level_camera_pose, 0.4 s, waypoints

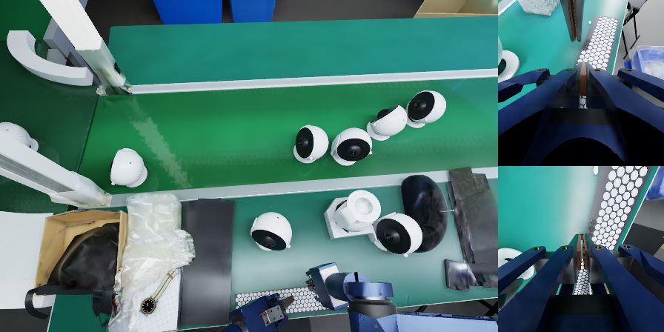R 177 738 -21, -2 100 -1, 29 0 -96, 3. L 111 743 -62, 66 70 26, 38 -1 -93, 0. Camera 780, 1 92 40, 100 -1 0
R544684245498600499529500404003 L528686235566570526538499407000

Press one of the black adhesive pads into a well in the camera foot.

R547680249498600500530500405000 L530681238565571527538500408035
